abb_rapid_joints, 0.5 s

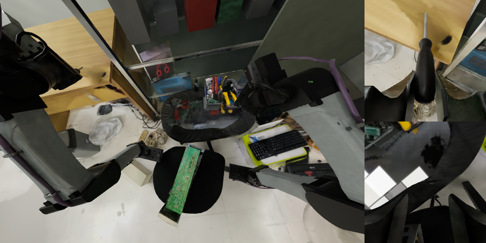R joints 33 86 94 -76 23 51, 279 -176 229, 50 -13 -86, -35 -93 -6, 51. L joints 26 65 105 -65 -18 -8, 208 467 419, 64 66 -40, 72 -70 0, 23. Camera 18 10 657, 32 16 -93, 20 -98 -10
T_ROB_R: MoveAbsJ [33.1,86.3,93.7,-75.6,22.7,50.6], vmax, fine, tool0;
T_ROB_R: g_MoveTo 51.3;
T_ROB_L: MoveAbsJ [26.4,64.6,105.2,-65.0,-17.6,-7.9], vmax, fine, tool0;
T_ROB_L: g_MoveTo 23.4;

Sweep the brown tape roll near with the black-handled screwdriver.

T_ROB_R: g_MoveTo 52.2;
T_ROB_L: MoveAbsJ [0.6,59.3,97.2,-66.8,-31.9,-16.0], vmax, fine, tool0;
T_ROB_L: g_MoveTo 0.0;
